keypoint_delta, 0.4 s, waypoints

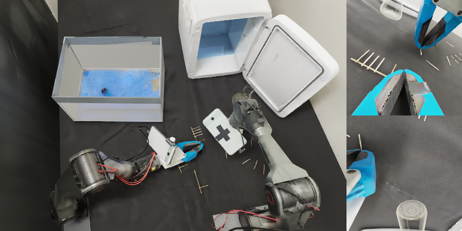R 237 942 265, -1 100 3, -56 -3 83, 1. L 119 949 233, 83 38 42, 55 -40 -73, 0. Camera 968, 1 93 36, 100 -1 0

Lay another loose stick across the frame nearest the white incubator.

R436494510483499500493499495 L500500500
